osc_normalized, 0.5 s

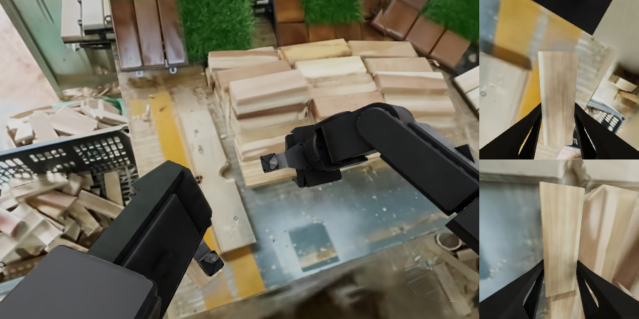R 615 -56 37, 24 12 -96, 97 5 25, 49. L 516 177 19, -20 -8 -98, -47 88 2, 47. Camera 392 173 583, 41 -21 -89, -23 -97 12

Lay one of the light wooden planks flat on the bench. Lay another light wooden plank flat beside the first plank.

[-0.075, 0.069, 0.181, 0.008, -0.021, 0.024, 0.32, -0.037, -0.056, 0.143, -0.005, -0.004, -0.004, 0.31]
